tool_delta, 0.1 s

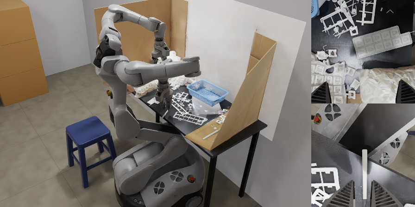R 73 1183 1674, 11 98 18, -89 1 45, 30. L 27 1051 1970, 0 100 0, -79 0 -61, 119. Base. Camera 1226, 0 56 83, 100 0 0

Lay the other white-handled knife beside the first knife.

R503499515500500500499 L500500500500500500499
